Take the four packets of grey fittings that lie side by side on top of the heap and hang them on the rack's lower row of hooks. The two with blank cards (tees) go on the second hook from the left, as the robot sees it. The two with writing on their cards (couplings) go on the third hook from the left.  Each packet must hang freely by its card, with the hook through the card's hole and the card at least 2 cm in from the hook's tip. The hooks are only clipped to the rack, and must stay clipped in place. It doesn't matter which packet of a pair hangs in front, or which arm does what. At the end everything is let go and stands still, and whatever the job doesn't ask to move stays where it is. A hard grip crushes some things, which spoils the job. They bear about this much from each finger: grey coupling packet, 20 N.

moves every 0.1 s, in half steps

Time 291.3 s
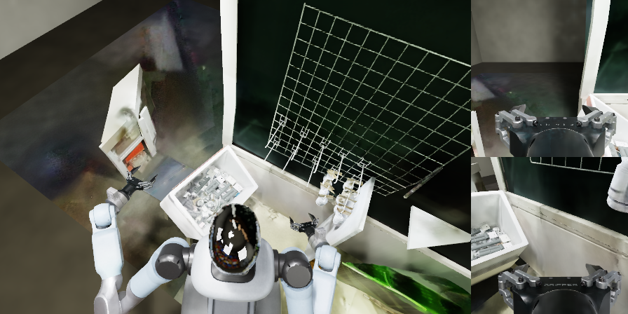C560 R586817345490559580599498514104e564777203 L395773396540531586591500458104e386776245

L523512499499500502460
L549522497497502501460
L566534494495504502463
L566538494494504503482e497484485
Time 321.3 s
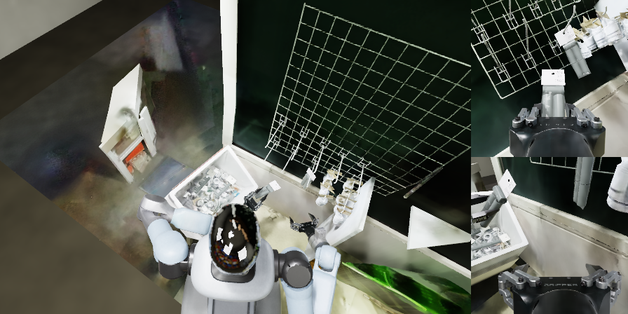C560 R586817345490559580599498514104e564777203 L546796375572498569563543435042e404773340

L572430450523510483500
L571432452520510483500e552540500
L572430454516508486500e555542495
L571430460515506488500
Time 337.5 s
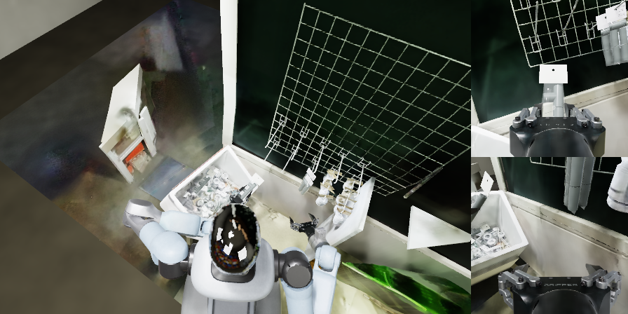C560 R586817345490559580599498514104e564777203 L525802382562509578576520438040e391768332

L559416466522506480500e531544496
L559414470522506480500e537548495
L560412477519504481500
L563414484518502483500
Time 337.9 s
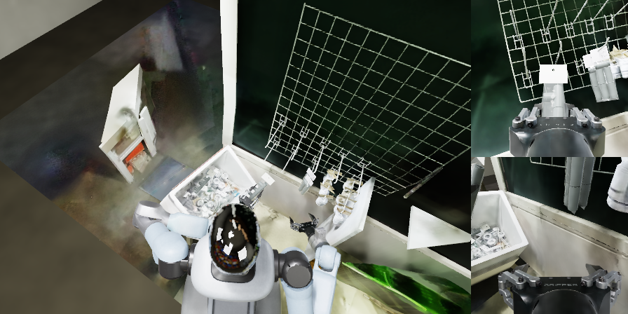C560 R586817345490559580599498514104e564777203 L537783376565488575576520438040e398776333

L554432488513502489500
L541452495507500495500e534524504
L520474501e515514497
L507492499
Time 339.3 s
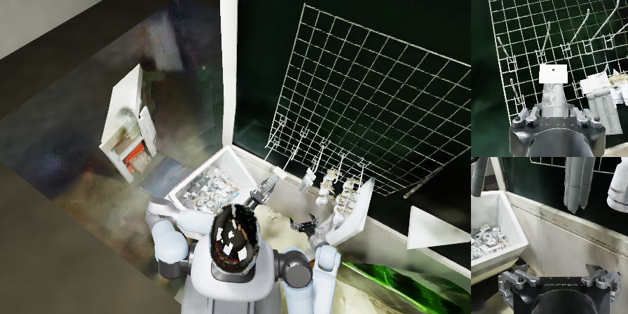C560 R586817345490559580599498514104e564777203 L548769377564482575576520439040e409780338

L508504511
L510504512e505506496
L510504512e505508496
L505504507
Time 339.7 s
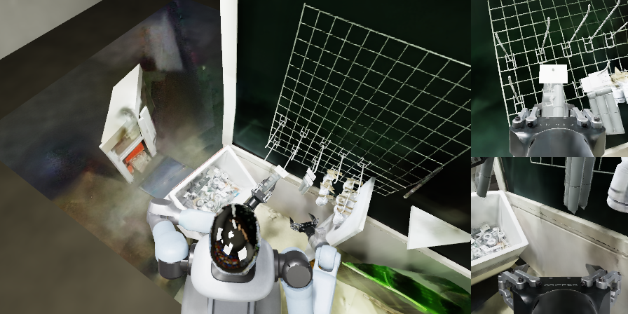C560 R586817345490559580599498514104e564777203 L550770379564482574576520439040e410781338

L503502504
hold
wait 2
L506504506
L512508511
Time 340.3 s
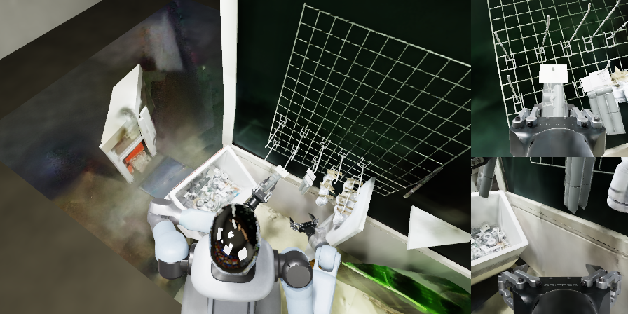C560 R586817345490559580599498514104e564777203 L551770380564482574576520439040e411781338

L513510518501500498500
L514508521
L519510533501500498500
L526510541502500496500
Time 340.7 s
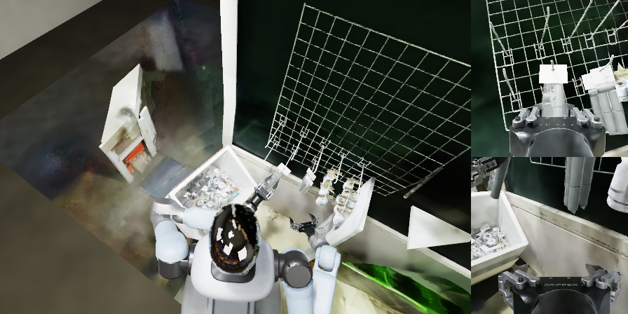C560 R586817345490559580599498514104e564777203 L555772385565481574576518438040e414782339

L522512543502500496500
L519512537e518512496
L514508533501500498500e514514494
L507506517
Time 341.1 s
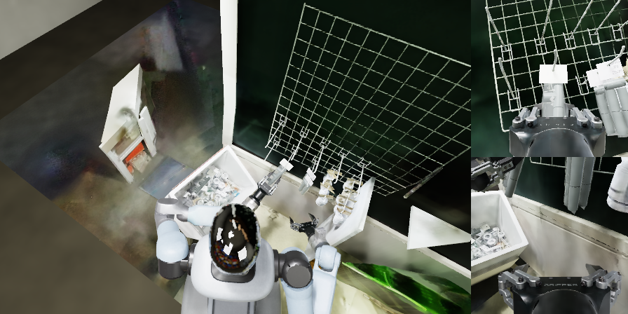C560 R586817345490559580599498514104e564777203 L559774391565479573576517438040e418784339

L506506514
L509504514501500498500
L508504515
L506504514
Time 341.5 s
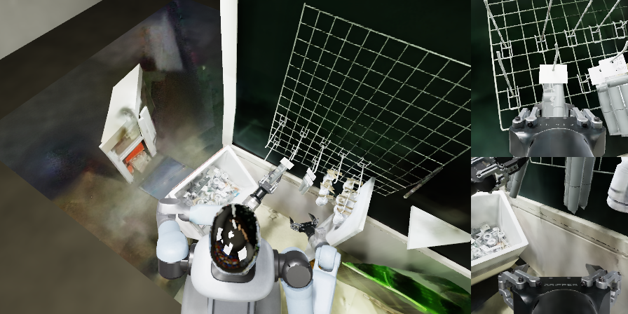C560 R586817345490559580599498514104e564777203 L560775393564478573577517438040e420784340

L507502513
L509502514501500498500
L507502513
L503500508
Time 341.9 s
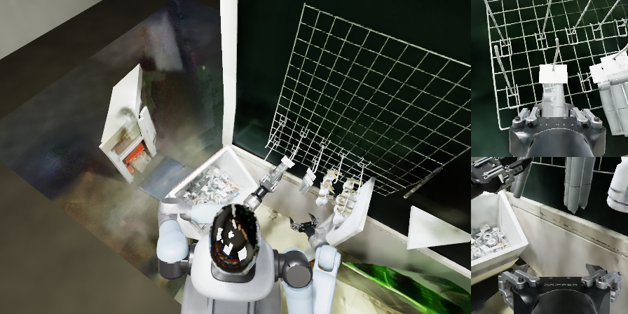C560 R586817345490559580599498514104e564777203 L561776396564478573577516438040e422784340

L500498504
hold
hold
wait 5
L500500500500500500517
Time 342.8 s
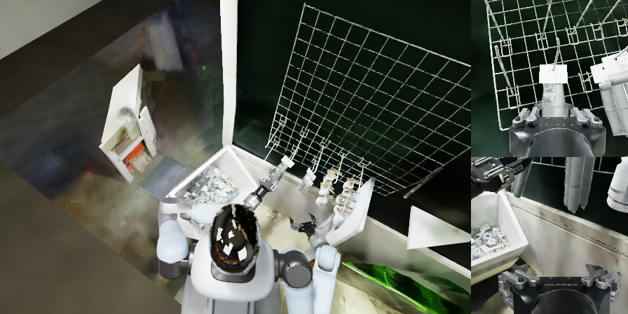C560 R586817345490559580599498514104e564777203 L561776396564478573577516438041e422784340

L500500500500500500517
L500500500500500500513
hold
hold
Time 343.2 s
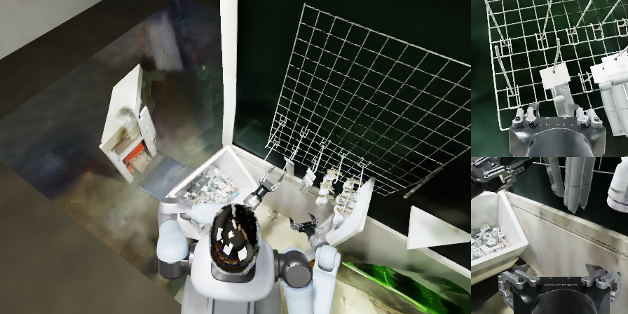C560 R586817345490559580599498514104e564777203 L561776396564478573577516438056e421784340

hold
hold
L487504486
L475510471
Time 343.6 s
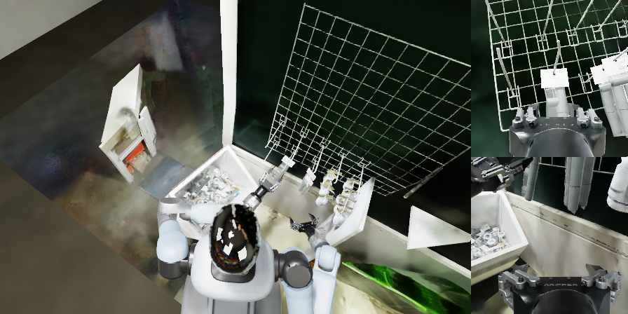C560 R586817345490559580599498514104e564777203 L560776395564477573577516438056e420784340

L456532468497498505500
L446546474494496508500
L450542483494496508500e456506468
L455544492490496511500e458504469
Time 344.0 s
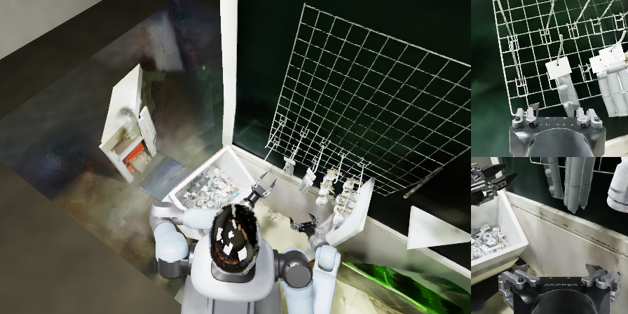C560 R586817345490559580599498514104e564777203 L550783391563483576577518439056e412784335

L451548503486492513500
L445550509488492514500
L467528503494496508500
L468532506491496509500
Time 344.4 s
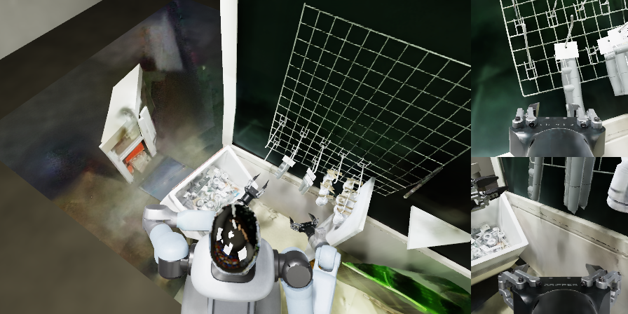C560 R586817345490559580599498514104e564777203 L542791393561494579579520441056e404783331

L457544509486494513500
L444552516487492516500
L469528506494494508500e478502477
L469528506491494509500e481504476
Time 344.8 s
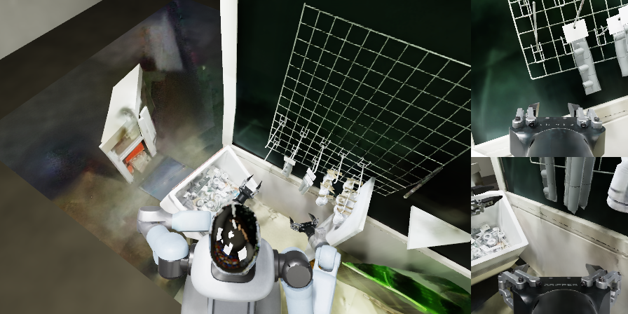C560 R586817345490559580599498514104e564777203 L534800395557505582579523444056e399781328

L456542511485492512500
L442546519485492515500
L469528508493496510500
L468526510493494510500
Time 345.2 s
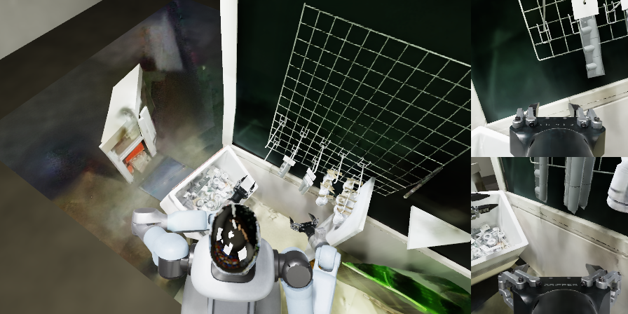C560 R586817345490559580599498514104e564777203 L525808398552517584580524445056e395779326

L454536514487492511500
L441542521485490515500
L466524514493494510500e484498483
L467520512494494508500e487502482
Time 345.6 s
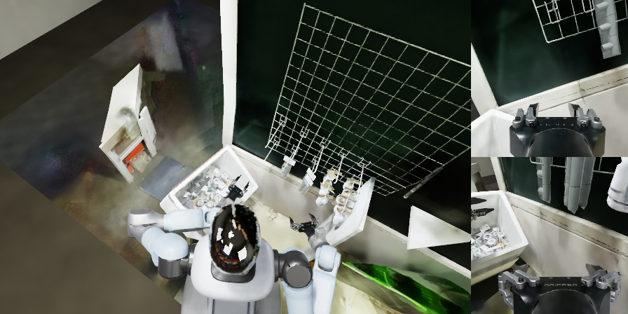C560 R586817345490559580599498514104e564777203 L517814402546527585581527448056e391777324

L451540512486492513500
L441546517483490516500
L468522510491494509500
L467520512494494508500
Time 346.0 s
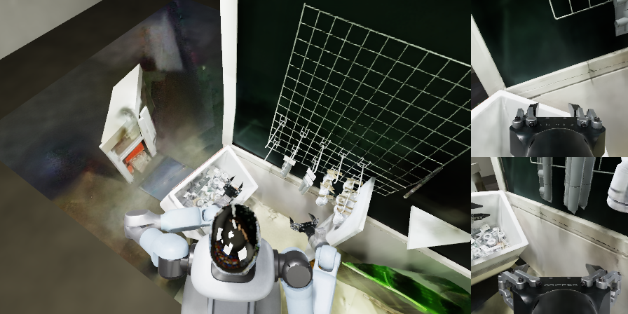C560 R586817345490559580599498514104e564777203 L508822404539539584581528449056e389776322

L450536514487492511500
L437540521485490515500
L463520514493494510500e490498488
L464522513491494509500e493500487
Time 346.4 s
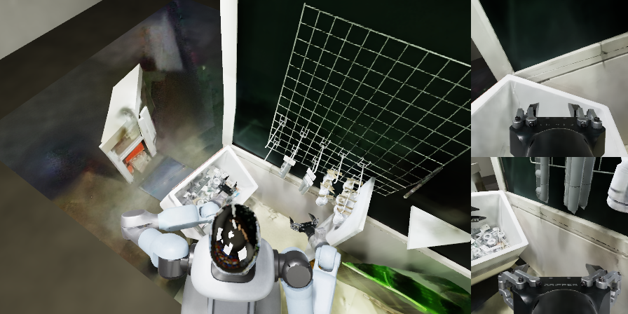C560 R586817345490559580599498514104e564777203 L499828407531548582582531451056e387774321

L449538511485492510500
L436542518485490515500
L459526513493494510500
L461520513492494507500
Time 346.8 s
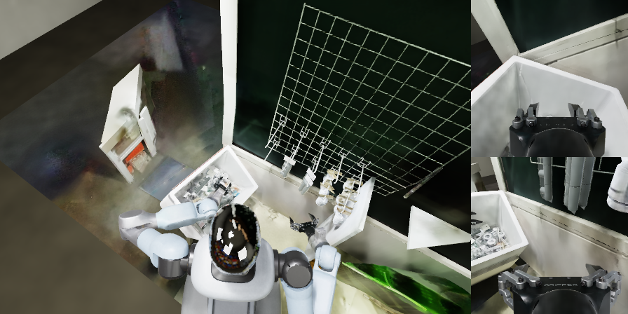C560 R586817345490559580599498514104e564777203 L490835409523558578582532452056e385773320

L445534514487492511500
L434538522485490515500
L461522513491494509500
L459520513492494507500e496478516
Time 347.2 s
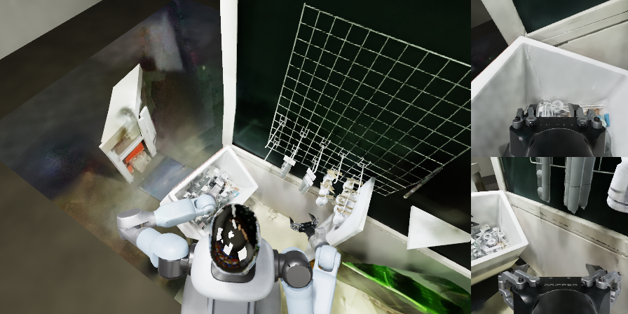C560 R586817345490559580599498514104e564777203 L481842412515566574582533454056e384771321

L446534512487492511500e494474520
L431538520487490516500
L458524512491494509500
L459524510491494509500
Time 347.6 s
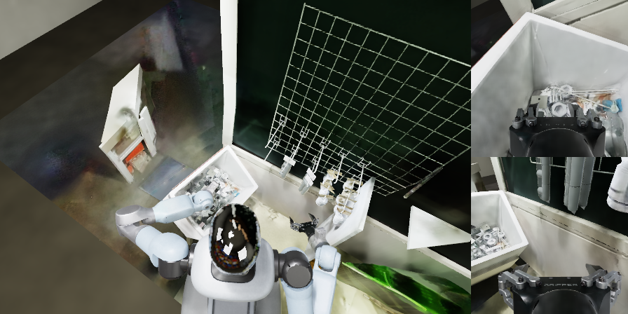C560 R586817345490559580599498514104e564777203 L471848414506573568582535455056e383767324

L446534512487492511500e498474521
L441536517487492511500e498470526
L456522515494496508500
L466524509494496506500
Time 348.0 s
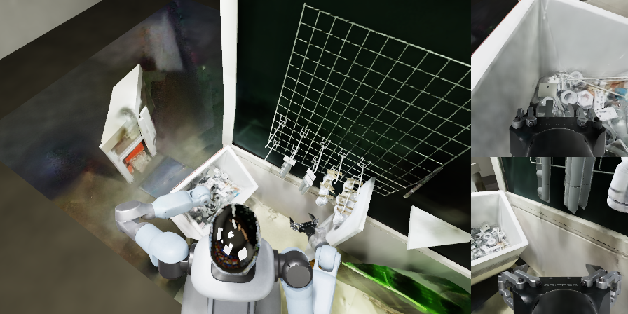C560 R586817345490559580599498514104e564777203 L462854416500577563582537456056e384764327

L469528506493496505500
L476526508494498503500e504476522
L480522508495498504500e504472527
L481516506
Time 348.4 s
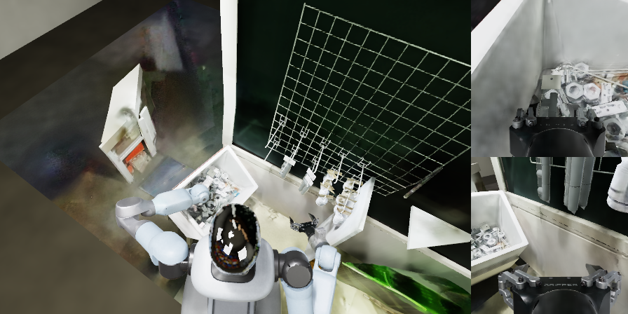C560 R586817345490559580599498514104e564777203 L458858418497580560582537456056e384761331

L486514504
L486514501496500503500
L486514501e505478521
L487512502498498504500e507474526
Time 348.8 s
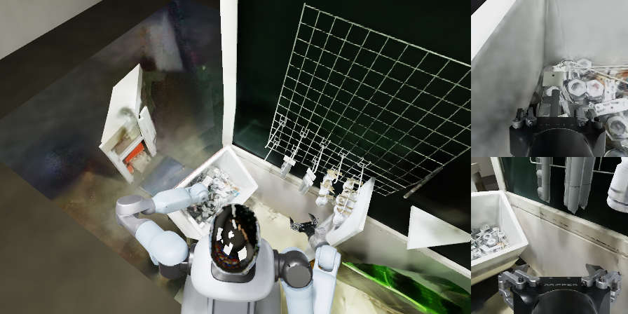C560 R586817345490559580599498514104e564777203 L455861418496581559582537456056e385759332

L486510504
L492506503
L496504500
hold
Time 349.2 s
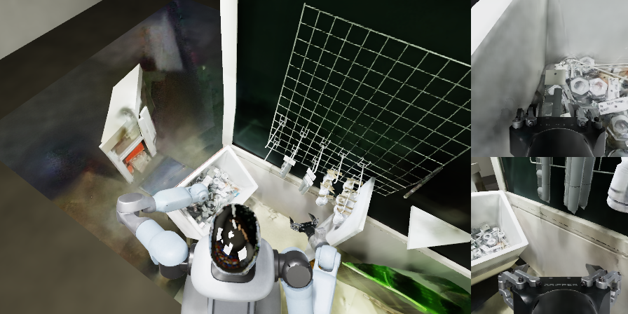C560 R586817345490559580599498514104e564777203 L454862419494581559582538456056e385757334

hold
L497506501
L496512503498500499500
L496516503
L495516502e509488518
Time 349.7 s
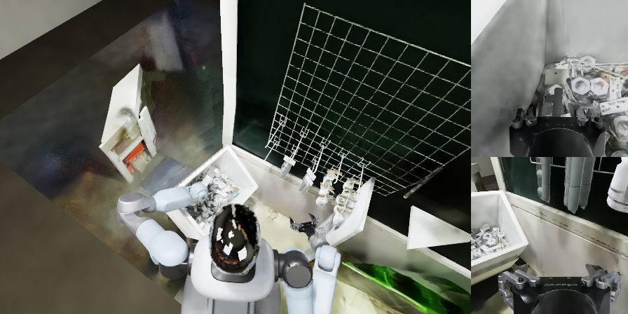C560 R586817345490559580599498514104e564777203 L454864420495581558582537456056e386757335

L496516500e509484521
L495512504
L496512507
L497514505
